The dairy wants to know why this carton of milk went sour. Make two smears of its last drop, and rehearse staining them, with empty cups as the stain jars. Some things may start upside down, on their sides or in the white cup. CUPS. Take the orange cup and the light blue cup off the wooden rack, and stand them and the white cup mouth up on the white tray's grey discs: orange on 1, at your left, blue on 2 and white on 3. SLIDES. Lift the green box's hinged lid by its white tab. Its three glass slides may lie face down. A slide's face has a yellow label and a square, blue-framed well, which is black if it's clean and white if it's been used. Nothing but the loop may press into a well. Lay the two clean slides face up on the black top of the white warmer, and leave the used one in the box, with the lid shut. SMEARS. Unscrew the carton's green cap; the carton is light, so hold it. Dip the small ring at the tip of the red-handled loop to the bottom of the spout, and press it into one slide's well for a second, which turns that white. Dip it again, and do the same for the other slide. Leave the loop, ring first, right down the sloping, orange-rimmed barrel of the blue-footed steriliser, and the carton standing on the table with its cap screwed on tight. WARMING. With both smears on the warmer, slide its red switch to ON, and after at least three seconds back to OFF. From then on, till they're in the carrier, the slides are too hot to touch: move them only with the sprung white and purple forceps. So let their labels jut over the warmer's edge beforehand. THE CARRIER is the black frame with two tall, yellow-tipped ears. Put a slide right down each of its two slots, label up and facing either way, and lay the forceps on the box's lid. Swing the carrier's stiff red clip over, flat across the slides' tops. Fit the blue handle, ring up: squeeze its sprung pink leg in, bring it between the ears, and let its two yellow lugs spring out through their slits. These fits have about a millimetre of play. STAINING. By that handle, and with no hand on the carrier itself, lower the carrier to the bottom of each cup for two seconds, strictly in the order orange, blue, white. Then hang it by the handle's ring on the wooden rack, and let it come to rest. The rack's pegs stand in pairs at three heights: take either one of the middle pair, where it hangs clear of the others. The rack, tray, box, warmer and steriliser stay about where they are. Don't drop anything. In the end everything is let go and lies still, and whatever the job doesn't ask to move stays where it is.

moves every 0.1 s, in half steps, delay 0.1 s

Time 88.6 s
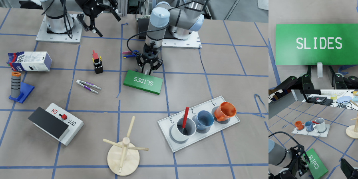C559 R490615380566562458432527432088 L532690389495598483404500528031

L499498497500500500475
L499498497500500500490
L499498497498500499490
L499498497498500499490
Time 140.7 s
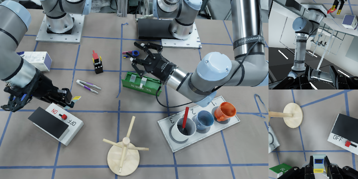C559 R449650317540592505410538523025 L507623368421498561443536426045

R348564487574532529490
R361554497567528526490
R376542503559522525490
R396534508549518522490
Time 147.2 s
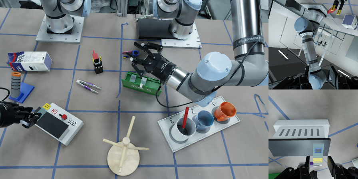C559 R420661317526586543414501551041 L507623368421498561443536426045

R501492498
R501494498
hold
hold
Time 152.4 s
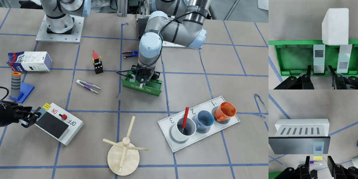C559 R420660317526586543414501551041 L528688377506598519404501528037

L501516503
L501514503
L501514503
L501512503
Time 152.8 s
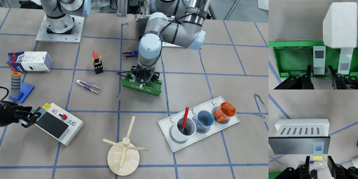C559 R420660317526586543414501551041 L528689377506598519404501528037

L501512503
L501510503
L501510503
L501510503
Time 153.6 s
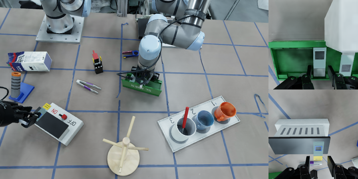C559 R420660317526586543414501551041 L529692377506598519404501528037

L501510503
L502510501
L500506500
L500504500
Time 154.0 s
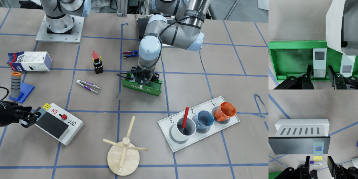C559 R420660317526586543414501551041 L529692378506598519404501528037

hold
hold
hold
L500502500502500501463
L500500500502500501463
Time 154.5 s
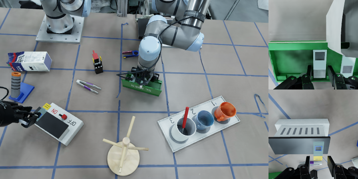C559 R420660317526586543414501551041 L529693378506598519404501528037

L500500500502500501463
hold
L501500498500500500474
L500500500500500500475
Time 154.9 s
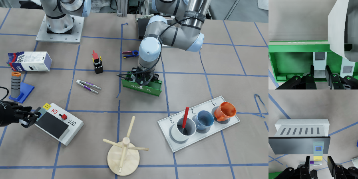C559 R420660317526586543414501551041 L529693378506598520404500528025

L500500500498500499475
L500500500498500499475
L500488500
L500476500
L499464502
L499460502
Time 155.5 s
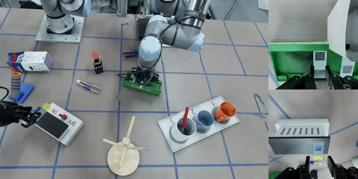C559 R420660317526586543414501551041 L529692378506598520404500528025

L498454499
L500452500
L500450500
L500448500
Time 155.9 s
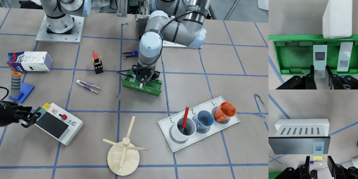C559 R420660317526586543414501551041 L529686378506598520404500528025

L500448500
L500448500
L500450500
L500450500
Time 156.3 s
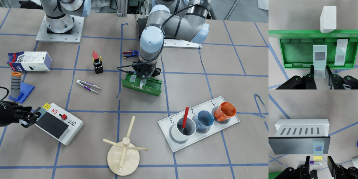C559 R420660317526586543414501551041 L529680378506598520404501528025

L500450500
L498448499
L498448499
L498448499
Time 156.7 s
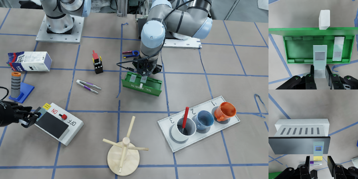C559 R420660317526586543414501551041 L529675378506598520404501528025

L500448500
L500452500
L500452500
L500452500
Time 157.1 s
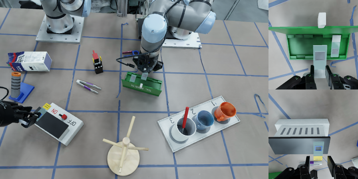C559 R420660317526586543414501551041 L529670378506598520404501528025

L500450500
L500460500
L500472500
L500482500
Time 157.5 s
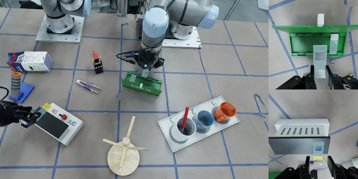C559 R420660317526586543414501551041 L529664378506598520404501528025

L500490500
L500494500
hold
hold
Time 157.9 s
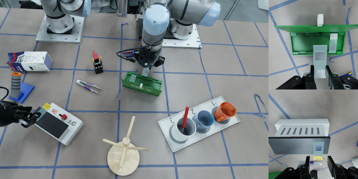C559 R420660317526586543414501551041 L529662378506598519404501528025

hold
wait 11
L497498497499502502490
L488496487494510504490
L473494470487524506490
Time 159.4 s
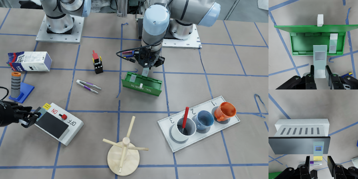C559 R420660317526586543414501551041 L529663377506598519404500529025

L454486452477542510490
L437478432468558511490
L417466416458574514490
L399454406450588512490
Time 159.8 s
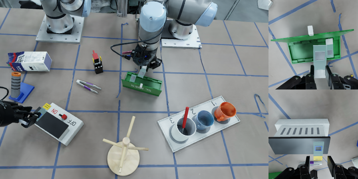C559 R420660317526586543414501551041 L524661373505599511409500542025

L381440399442598511490
L366424400434606508490
L355408404429610504490
L347394414426612501490
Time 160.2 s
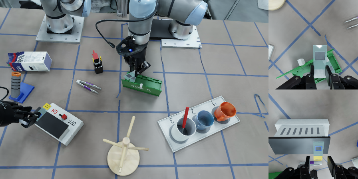C559 R420660317526586543414501551041 L511655361499599487432509573025

L343382425424610496490
L343372440424606491490
L351368454423600489490
L360370468425590488490
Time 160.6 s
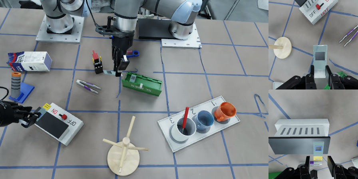C559 R420660317526586543414501551041 L490641351486589457476539589025

L374376480430578487490
L392388490438566488490
L413404498449552488490
L437428501462536492490
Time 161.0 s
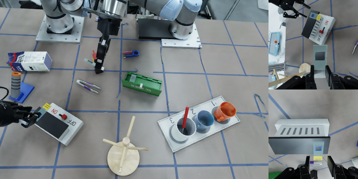C559 R420660317526586543414501551041 L477628349475577442503561579025

L461452502476522495490
L477470499486512497490
L487482499492506499490
L494490498
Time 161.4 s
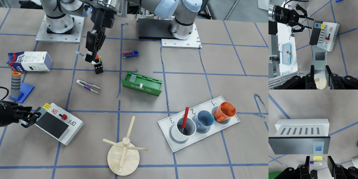C559 R420660317526586543414501551041 L471622349469571436514570570025

L496494499
L498496499
hold
hold
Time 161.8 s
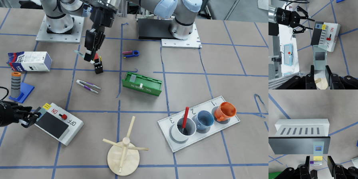C559 R420660317526586543414501551041 L471621349469570435515571569025

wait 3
R502502505502502501500
R509504521511508500500
R519508544522518498500
R533510573538532496500
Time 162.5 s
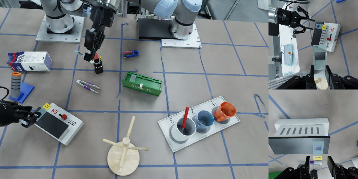C559 R420660318527586544415500552041 L471621349469570435515571569025

R546508600558544495500
R561502623575558495500
R572490640593566498500
R583474649608574504500
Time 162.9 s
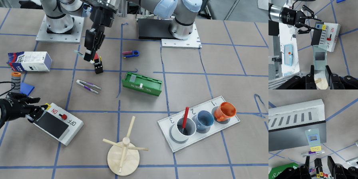C559 R425660328537575555424490564041 L471621349469570435515571569025

R589454649624578508500
R592432642638580516500
R592412627651578521500
R588396604660572525500
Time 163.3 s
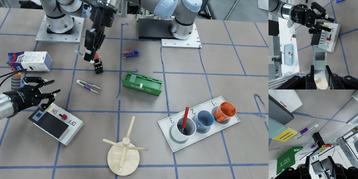C559 R436656347556545570447454571041 L471621349469570435515571569025

R581384577668566528500
R573380548671556529500
R565380521671548529500
R555388498669538528500
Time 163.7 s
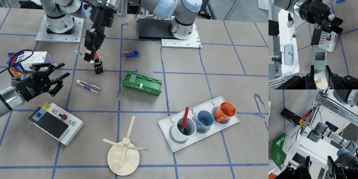C559 R446642358574503567471411535041 L471621349469570435515571569025

R543398478662528525500
R534414464653520522500
R524430456637514518500
R518446455619508515500
